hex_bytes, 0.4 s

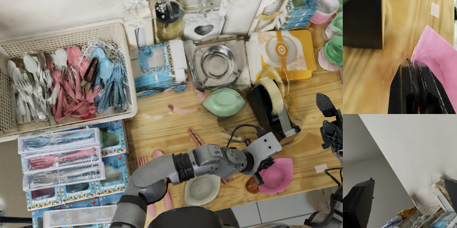R 309 665 185, -62 -63 48, 13 51 85, 78. L 257 874 107, 78 62 9, 36 -32 -87, 3. Camera 907, 0 97 26, 100 0 0

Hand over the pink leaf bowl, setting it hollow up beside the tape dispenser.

8008047FC8008008000027FE80080080C80C810AD6
